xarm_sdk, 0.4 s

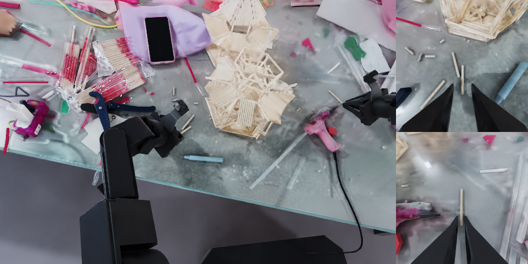R 530 -163 15, 57 33 -75, 51 -86 1, 12. L 469 359 17, 34 -51 -79, -83 -55 0, 34. Camera 152 368 699, 42 -9 -90, -10 -99 5
right.set_servo_cartesian([529.6, -163.1, 15.1, 179.5, -41.5, 31.1])
right.set_gripper_position(101)
left.set_servo_cartesian([469.3, 358.7, 16.7, 179.9, -37.9, -56.3])
left.set_gripper_position(293)

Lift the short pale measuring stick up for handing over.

right.set_servo_cartesian([529.6, -163.1, 15.1, 179.5, -41.6, 31.1])
right.set_gripper_position(97)
left.set_servo_cartesian([468.4, 359.2, 9.2, 179.7, -38.0, -56.2])
left.set_gripper_position(295)
